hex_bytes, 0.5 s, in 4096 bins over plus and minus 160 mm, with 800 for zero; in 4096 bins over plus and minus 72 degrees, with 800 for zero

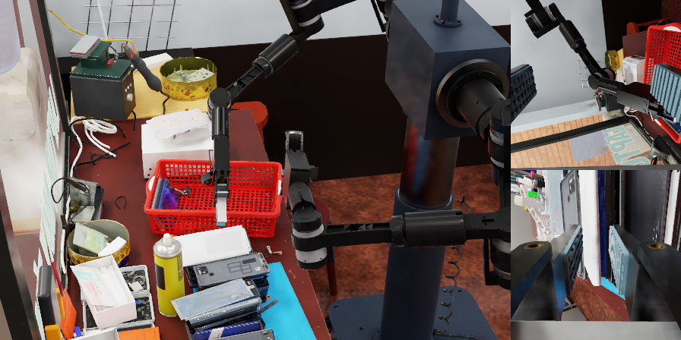R -85 1255 1667, 3 53 -85, -11 84 52, 22. L 74 1012 1594, -7 18 98, -9 98 -19, 84. Camera 1394, 0 55 83, 100 0 0

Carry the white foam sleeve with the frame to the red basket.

7F87DE83A800800800BA3800800800800800800000
